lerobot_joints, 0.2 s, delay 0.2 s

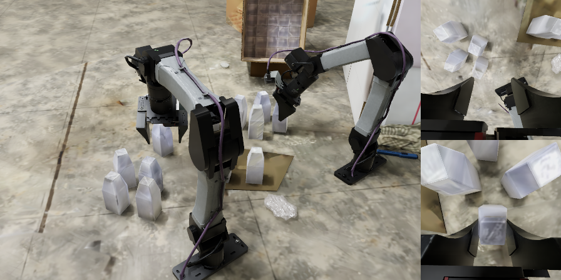R joints 2 84 52 -27 -21 -29, 324 -253 74, 46 37 -81, 60 -80 -3, 49. L joints -5 82 91 -82 9 28, 256 279 231, 28 -18 -94, -56 -83 -1, 78. Camera -499 677 836, 65 -48 -59, -59 -81 0
{"right_j1.pos": 2.0, "right_j2.pos": 84.2, "right_j3.pos": 51.6, "right_j4.pos": -27.0, "right_j5.pos": -21.1, "right_j6.pos": -28.7, "right_grip.pos": 56, "left_j1.pos": -4.7, "left_j2.pos": 81.5, "left_j3.pos": 90.7, "left_j4.pos": -81.6, "left_j5.pos": 9.0, "left_j6.pos": 27.9, "left_grip.pos": 90}

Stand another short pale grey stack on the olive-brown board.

{"right_j1.pos": 1.9, "right_j2.pos": 81.5, "right_j3.pos": 53.5, "right_j4.pos": -29.1, "right_j5.pos": -21.5, "right_j6.pos": -29.0, "right_grip.pos": 6, "left_j1.pos": -4.1, "left_j2.pos": 80.5, "left_j3.pos": 92.7, "left_j4.pos": -82.7, "left_j5.pos": 10.9, "left_j6.pos": 29.4, "left_grip.pos": 91}
